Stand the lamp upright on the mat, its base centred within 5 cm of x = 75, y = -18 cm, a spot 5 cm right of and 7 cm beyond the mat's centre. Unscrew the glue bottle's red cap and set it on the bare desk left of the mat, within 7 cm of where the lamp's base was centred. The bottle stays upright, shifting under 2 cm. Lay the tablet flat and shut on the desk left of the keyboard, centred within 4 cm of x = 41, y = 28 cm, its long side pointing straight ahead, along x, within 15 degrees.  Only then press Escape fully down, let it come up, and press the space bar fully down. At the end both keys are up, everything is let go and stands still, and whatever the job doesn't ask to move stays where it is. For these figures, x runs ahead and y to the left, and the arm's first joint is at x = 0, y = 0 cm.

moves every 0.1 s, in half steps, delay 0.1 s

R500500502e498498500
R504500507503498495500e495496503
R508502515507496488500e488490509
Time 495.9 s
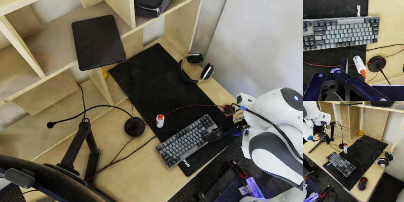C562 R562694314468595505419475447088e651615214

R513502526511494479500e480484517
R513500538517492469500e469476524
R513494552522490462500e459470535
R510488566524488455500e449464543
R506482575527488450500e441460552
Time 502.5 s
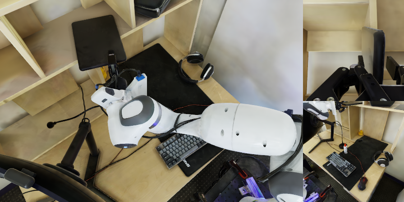C562 R466652379479500598499600500042e585616275

R497498497
R499500496
hold
hold
hold
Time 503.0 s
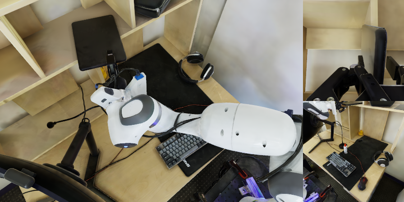C562 R465652379478500598500600500042e585616275

hold
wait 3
R502500500498502500460
R502500500498502500460
R502500500498500500462
R501500498500500500472
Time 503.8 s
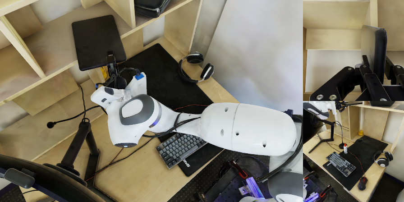C562 R465652379479500598500600500019e585616275

R501500498500500500482
R501500498500500500486
R501500498500500500486
R501500498500500500486
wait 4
R503496495
R504490491
R513480476
R522468464
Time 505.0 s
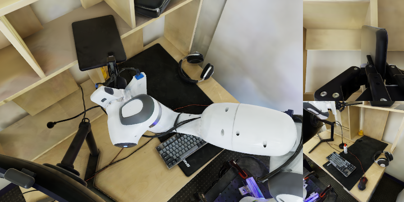C562 R465651379479501598500600499015e585616274

R537462441
R549456424
R550456426
R559460422
R564466418506500501490
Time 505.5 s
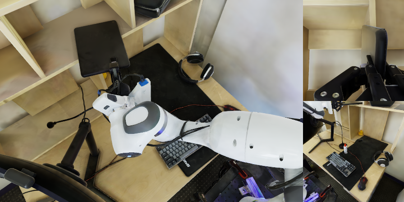C562 R470649368479504598501600496015e591611267

R570470415507500502490
R556472435507500504490
R559472432507502504490
R561472429507502504490
R565472420507502504490
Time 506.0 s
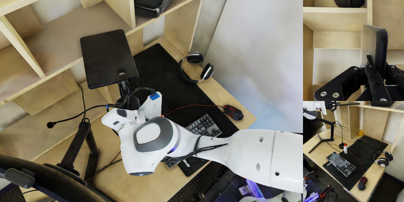C562 R478648356478504598502600496015e599606256

R554472435507502504490
R557474430507500504490
R560476427507498504490
R563480421507496504490
R550478436507496504490
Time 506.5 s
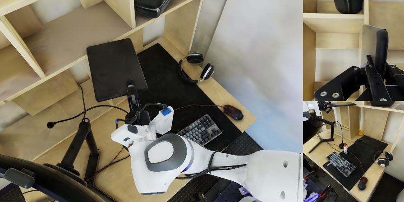C562 R487649343478505597503600496015e607604246

R551482432505494505490
R552484427503490505490
R555476421505488505490
R545460440508492508490
R548458437508490508490
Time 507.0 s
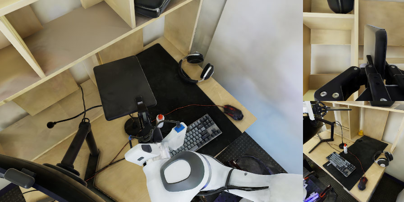C562 R494655330472510596506599492015e616603235

R550462434506486507490
R552470426503482505490
R546464443506486507490
R547468441506484507490
R546472437503480505490
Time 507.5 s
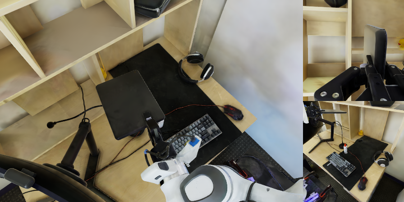C562 R500658319463513592508599489015e627605226

R548480428501476504490
R540470445505482505490
R544470444507482504490
R543472440505480505490
R545478431505476503490
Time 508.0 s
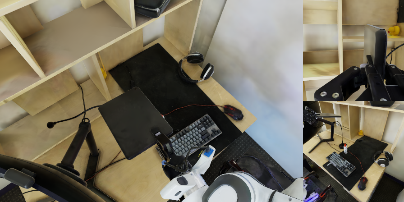C562 R506664306451520585512598484015e641610219

R537470448507482502490
R537476450507482502490
R535486450507482502490
R533492451504480501490
R531506451504482501490
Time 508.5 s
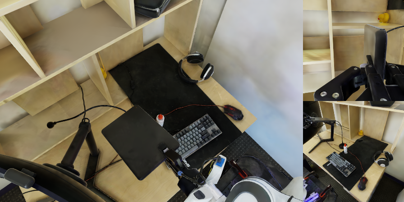C562 R512671294441526576517597480015e652615216

R526516456504484501490
R521516466507488502490
R513524476505492505490
R504530484503494505490
R497536488503496505490e481490498
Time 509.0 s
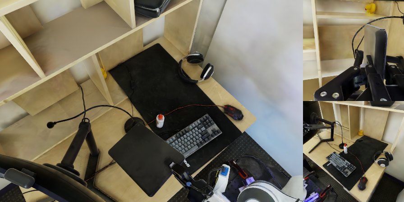C562 R518684286436532570523595478015e657618216

R490544492503498505490e462478503
R482548494505498505490
R477552499505500505490
R475524508508502506490
R471526507506502507490
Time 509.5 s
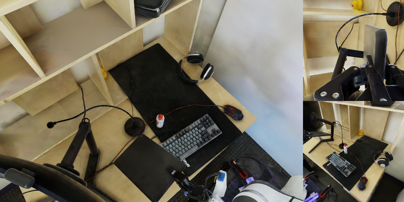C562 R520701283436537568528593475015e651614218

R468530506506502509490
R466540502506500509490
R463522501508498508490
R460530497506498509490e416470527
R458534496506498509490e407472531
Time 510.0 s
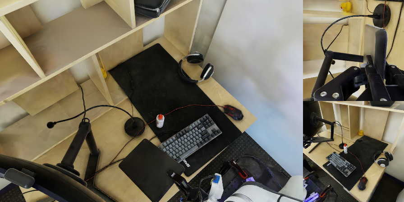C562 R521715282439541568531591473015e640608223

R453542495506498509490
R453524501504498509490
R452532499504498509490
R452538497503496512490
R453544493505496511490
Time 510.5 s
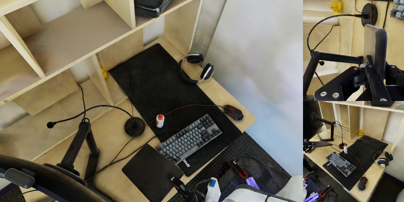C562 R522728280440543568533590472015e625604230

R455554486502496510490
R456558482502496510490
R454552480501496512490
R454544482501496512490
R455534484501496514490
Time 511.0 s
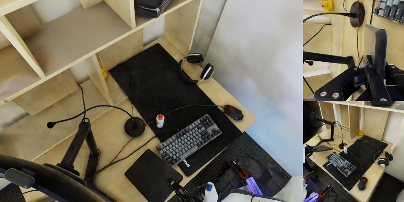C562 R523742277442545567535589471015e607604239

R455522486501496514490
R456512488504496516490
R454498491504496516490
R456498490504496516490
R458500490501494514490
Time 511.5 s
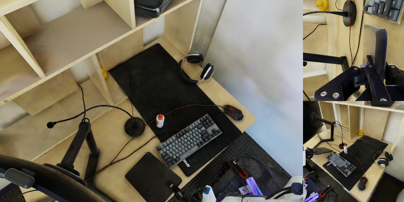C562 R523748276442545568535589471015e595606246

R460502489501494512490
R462506489501494512490
R462506489501494512490
R465508490500494510490
R465504490500494510490
